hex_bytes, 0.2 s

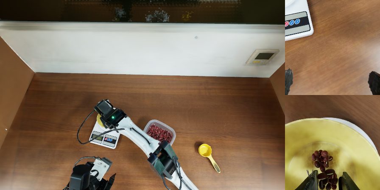R -182 871 358, -26 87 42, 85 -1 53, 20. L -165 806 85, 32 77 55, 87 -1 -50, 90. Camera 941, 0 87 50, 100 0 0

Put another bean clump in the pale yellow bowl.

8037FF8097FF7F9806CD28008008008008008000D7
